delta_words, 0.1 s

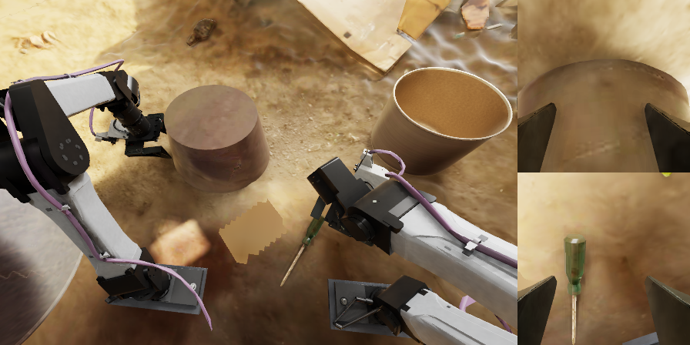R 162 529 116, 23 91 35, 87 -3 -49, 86. L -339 564 375, -4 100 1, -10 -1 99, 87. Camera 647, -6 90 42, 100 7 0

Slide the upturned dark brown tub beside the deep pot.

R left 3 up 7 away 7 tipleft 1 open 1 L right 51 up 24 away 9 tipaway 3 cw 1 tipright 4
